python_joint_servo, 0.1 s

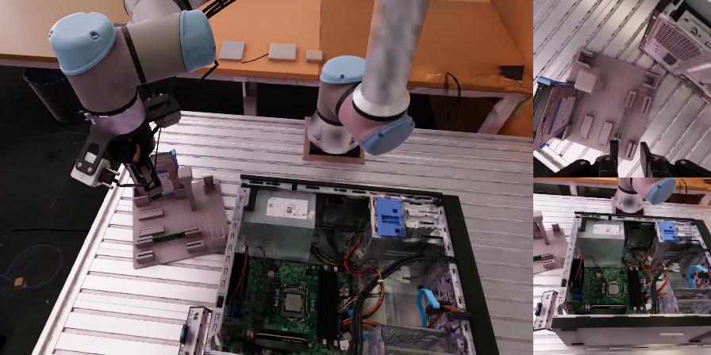R joints 30 -85 105 -109 -90 -7, 363 -371 207, -1 2 -100, 80 60 1, 26. Camera 744 -117 756, -62 -6 -79, -10 100 0
arm.servo_j([0.516, -1.484, 1.831, -1.899, -1.569, -0.130])
arm.gripper.move(0.026)

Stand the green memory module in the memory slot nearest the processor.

arm.servo_j([0.506, -1.419, 1.916, -2.063, -1.574, 0.090])
